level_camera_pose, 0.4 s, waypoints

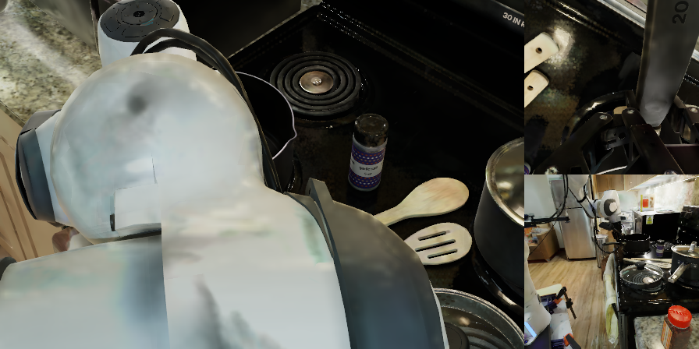R -96 750 620, 3 99 16, -97 -1 25, 30. Camera 832, 0 74 68, 100 0 0
R476687405503599516403499525030

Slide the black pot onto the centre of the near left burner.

R476688405503599517403499524000
